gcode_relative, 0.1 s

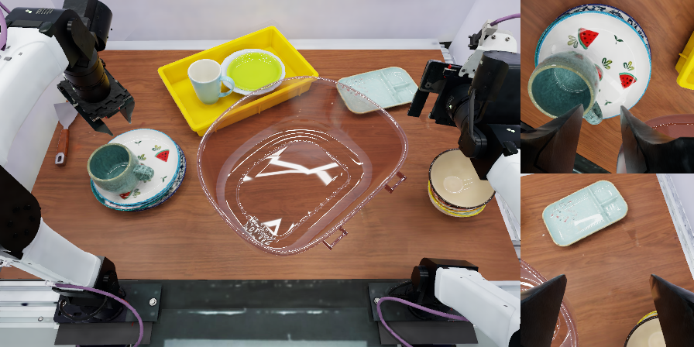R 335 -344 219, 89 -18 -42, -21 -98 -3, 87. L 313 295 185, 28 22 -94, 70 -71 4, 38. Camera -122 4 722, 51 1 -86, 0 -100 -1

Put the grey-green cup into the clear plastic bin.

T2 G91 G1 X0.1 Y0.1 Z-1.7 A-0.2 B0.2 C0.2 S36.8
